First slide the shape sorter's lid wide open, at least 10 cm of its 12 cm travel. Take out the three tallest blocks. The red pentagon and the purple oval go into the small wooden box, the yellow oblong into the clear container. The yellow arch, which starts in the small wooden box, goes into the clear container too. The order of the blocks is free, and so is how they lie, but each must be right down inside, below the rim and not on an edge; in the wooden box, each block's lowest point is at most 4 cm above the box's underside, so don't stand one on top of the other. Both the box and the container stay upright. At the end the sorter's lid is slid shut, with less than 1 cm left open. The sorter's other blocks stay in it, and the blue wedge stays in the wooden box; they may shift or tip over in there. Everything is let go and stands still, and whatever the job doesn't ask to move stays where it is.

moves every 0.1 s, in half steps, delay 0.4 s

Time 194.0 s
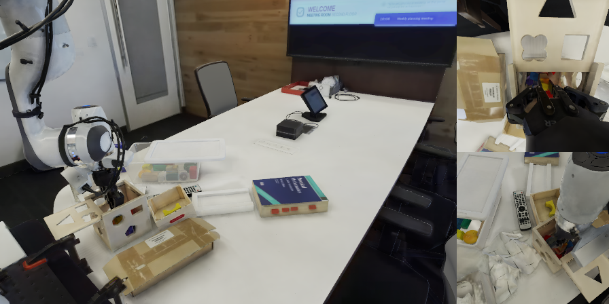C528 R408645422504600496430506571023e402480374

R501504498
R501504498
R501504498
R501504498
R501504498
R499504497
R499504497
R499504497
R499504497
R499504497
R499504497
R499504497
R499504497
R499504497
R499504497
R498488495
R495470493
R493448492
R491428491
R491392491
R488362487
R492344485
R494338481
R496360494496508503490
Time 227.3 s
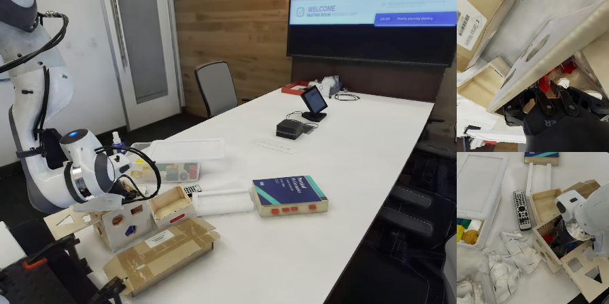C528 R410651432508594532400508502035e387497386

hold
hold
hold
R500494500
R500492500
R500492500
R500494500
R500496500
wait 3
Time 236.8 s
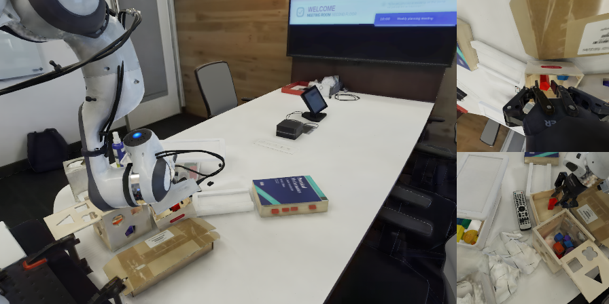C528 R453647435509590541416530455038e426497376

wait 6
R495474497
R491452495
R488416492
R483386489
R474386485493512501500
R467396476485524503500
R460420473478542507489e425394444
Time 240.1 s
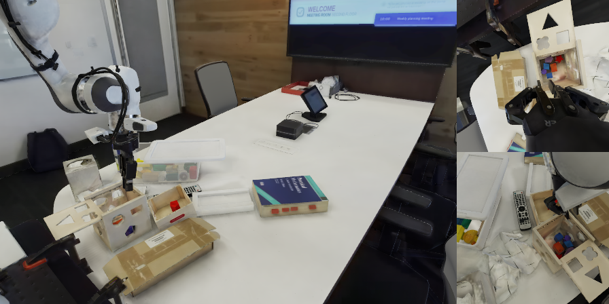C528 R419621421490594468454524585027e392472366

R434498489479542501500
R456496493485528499500
R477496497488518496500
R490494497491512495500
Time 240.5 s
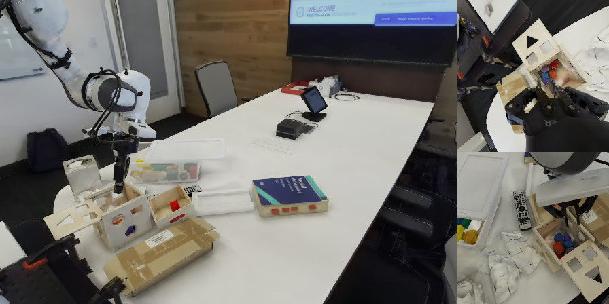C528 R411622419474589463484534593027e392474369

R494494499493508496500
R494494499493506496500
R496494500493506496500
R497494501495504497500
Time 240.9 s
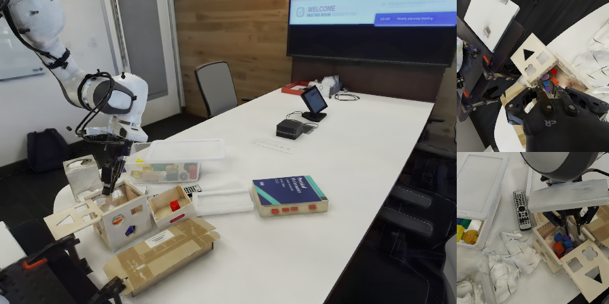C528 R407622418470588462492537593027e392474369

R501496503
R504496505
R505498503
R506500501
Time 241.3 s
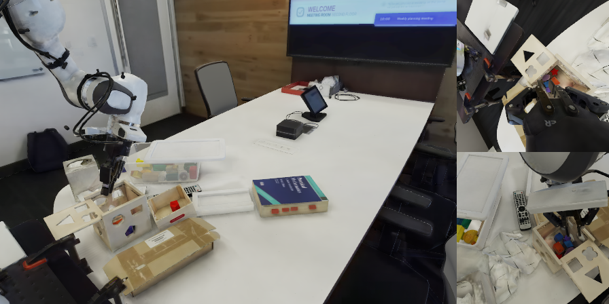C528 R405622418470587461495539592027e392474369

R505502498
R505502498
R504502497
R503502499
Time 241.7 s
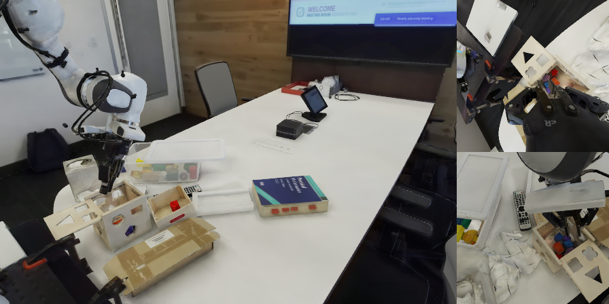C528 R405621418470587461496539592027e391474369

hold
hold
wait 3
R503520504
R504542506500498500500
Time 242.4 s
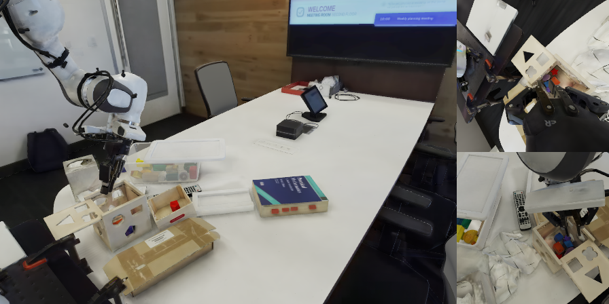C528 R406621418470587461495540592027e391475370

R502564505
R497580505
R492586503
R487584503
R484576501507502504500
R482570500507502504500
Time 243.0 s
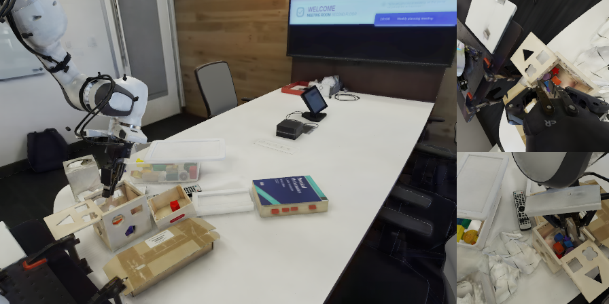C528 R407628417472586458494542590027e390479374

R486562502509502505500
R487558504509504505500
R490554506508504506500
R494552508508504506500
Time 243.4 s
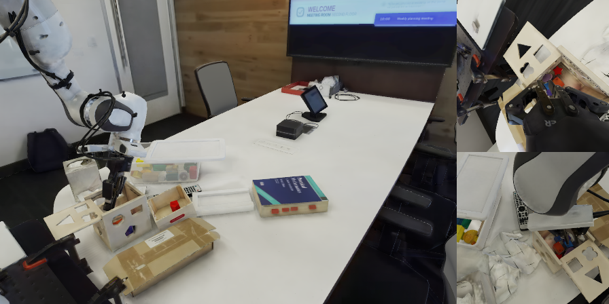C528 R405637415474586457494543590027e390484378

R495546511508504506500
R494540512509504505500
R493534514509504505500
R493530514509504505500
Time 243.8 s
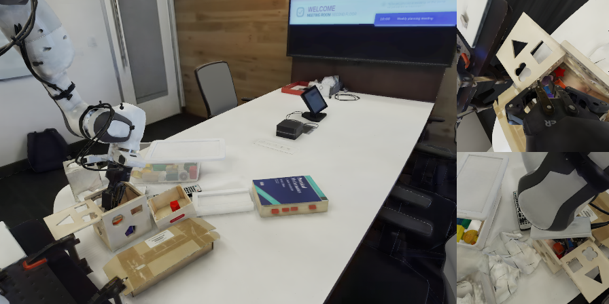C528 R404644413474586456493544590027e390488381

R494524512509504505500
R494520512509504505500
R494514512509504505500
R494510512509504505500
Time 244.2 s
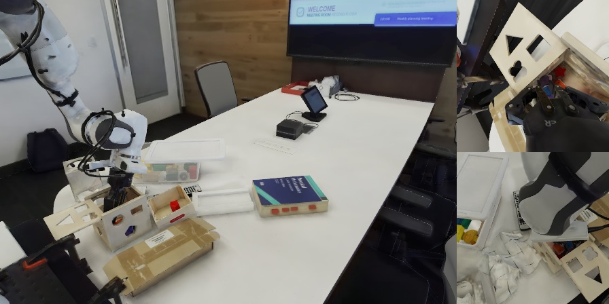C528 R404648413474586456493544590027e390492383

R495510511509504505500
R495508511509504505500
R496508507506504505500
R495506506507502504500
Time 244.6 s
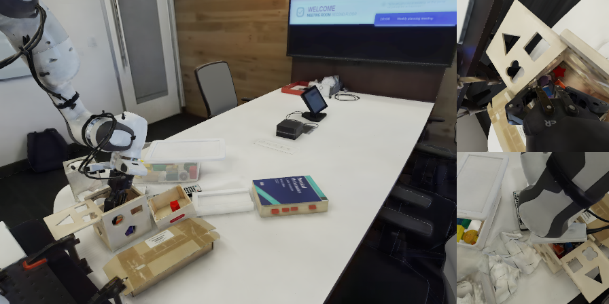C528 R404649413474586456493544590027e390493384

R495508506505502503500
R495508504
R495508504
R496508503
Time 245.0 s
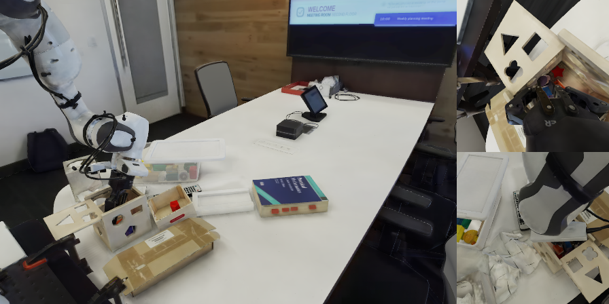C528 R404650414471586458494542591027e391493384

R496508503
R496508503
R496508503
R496508503
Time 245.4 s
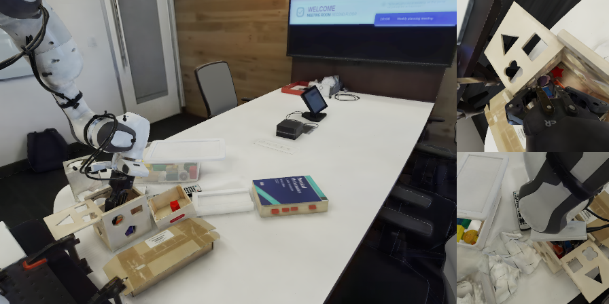C528 R404650415471586459494541591027e392492383

R496508503
R494506508509502500500
R489506512514504503500
R487506516518504505500
R486506515520506506500
R485506512520506506500
R485506512518506505500
R483506511518506505500
R483506511516504504500
R486506506513504502500
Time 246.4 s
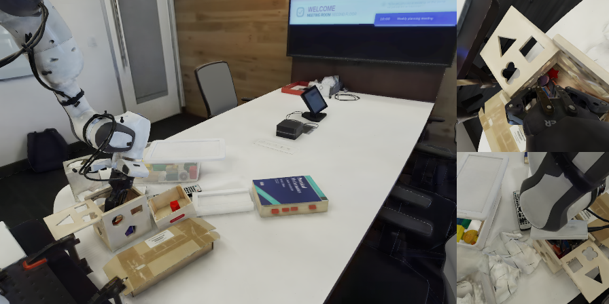C528 R403649418466588467495533594027e394491382

R490508502509502500500
R492508498
R493508496
R493508496
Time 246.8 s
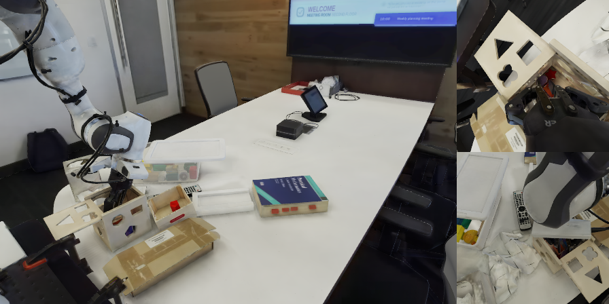C528 R401649420464589473496527596027e396489381

R493508496
R493508496
R494508495
R494508495
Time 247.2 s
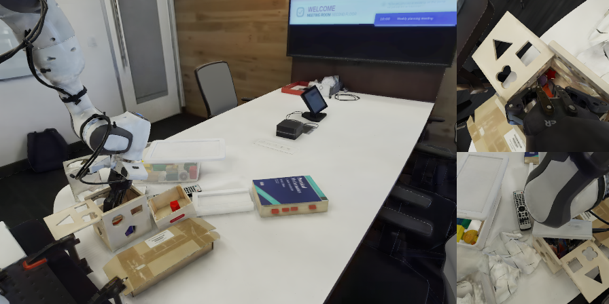C528 R401649420463590475496526597027e397489381

R494508495
R494508495
R494508495
R494508495
R495498493
R497490489
R497484487500496500500
R497476483499494502500
R498472481498488504500
R500470482498484504500
R505464482497482505510
R508460484497484505510
R508462484495488504507
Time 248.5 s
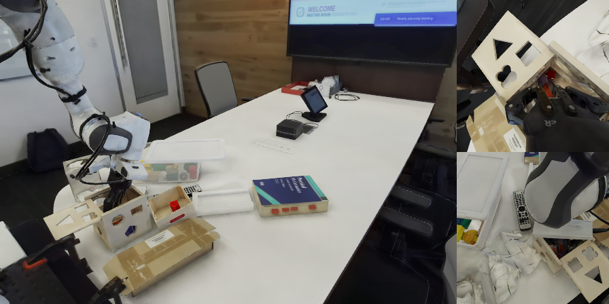C528 R401649420464590475495525597027e397489381

R508466484495492504500
R507472486495494502500
R506474485495496502500
R505476487495496502500
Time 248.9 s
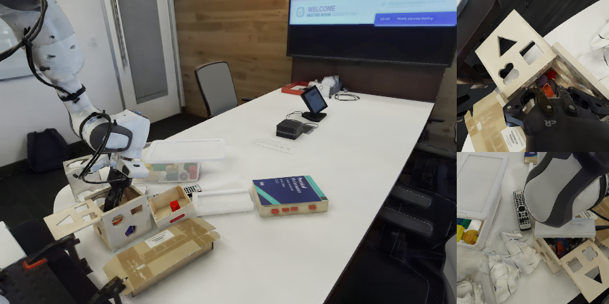C528 R402647420464589474488524596037e397488380

R505476487
R504478488
R500484491
R497492492
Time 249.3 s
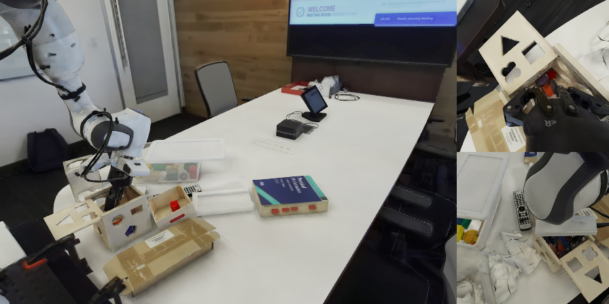C528 R402646420464589473487524596037e397487380

R497498492
R496502494
R499504497
hold
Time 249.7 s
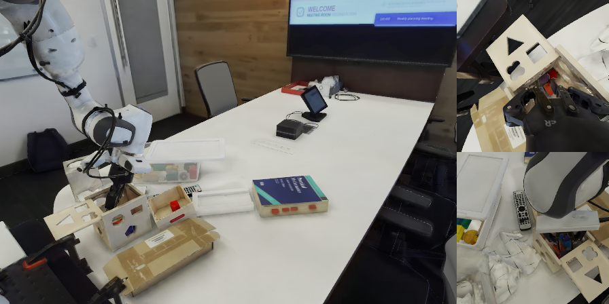C528 R403643419463588471485525596037e397486379

R498502504
R498502504
R498502504
R498502504
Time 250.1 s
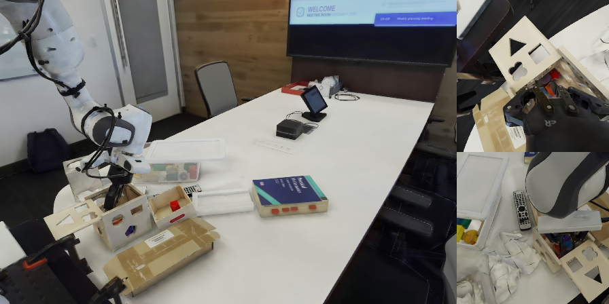C528 R402643418463588470485526595037e397485378

R498502504
R498502504
R500502504
R501502503
R501502503
R501502503
R501512503502500496500
R501522503500502496500
R499532502
R498540499
R498540499
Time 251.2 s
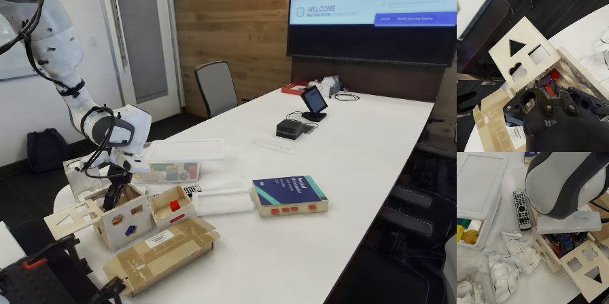C528 R402643418464588471486526596037e397486379

R500538500
R500532504
R500530504
R499528506
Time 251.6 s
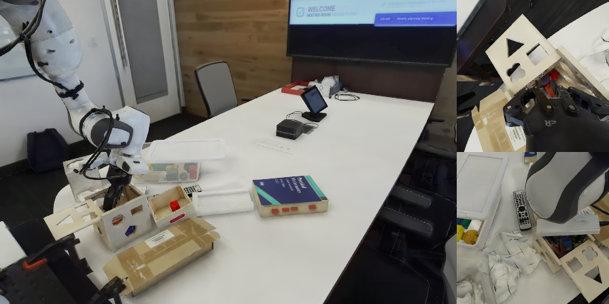C528 R402646418465589470486526595037e397487379

R497528505
R499526506
R499522506
R500518504
